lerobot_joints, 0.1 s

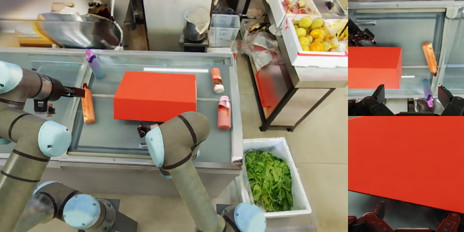R joints 125 -37 121 -244 -101 -169, 494 132 43, 87 37 -34, 35 -93 -10, 85. L joints 72 -127 111 -104 -83 -14, 372 366 439, 51 -2 -86, 3 100 -1, 87. Camera -90 -43 1056, 53 3 -85, 5 -100 0
{"right_j1.pos": 124.6, "right_j2.pos": -37.0, "right_j3.pos": 121.3, "right_j4.pos": -244.3, "right_j5.pos": -100.8, "right_j6.pos": -169.5, "right_grip.pos": 97, "left_j1.pos": 72.0, "left_j2.pos": -127.4, "left_j3.pos": 111.4, "left_j4.pos": -104.2, "left_j5.pos": -82.8, "left_j6.pos": -13.8, "left_grip.pos": 100}

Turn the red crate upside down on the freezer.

{"right_j1.pos": 124.7, "right_j2.pos": -36.9, "right_j3.pos": 121.5, "right_j4.pos": -243.1, "right_j5.pos": -100.8, "right_j6.pos": -169.1, "right_grip.pos": 97, "left_j1.pos": 72.0, "left_j2.pos": -127.4, "left_j3.pos": 111.4, "left_j4.pos": -104.2, "left_j5.pos": -82.8, "left_j6.pos": -13.8, "left_grip.pos": 100}
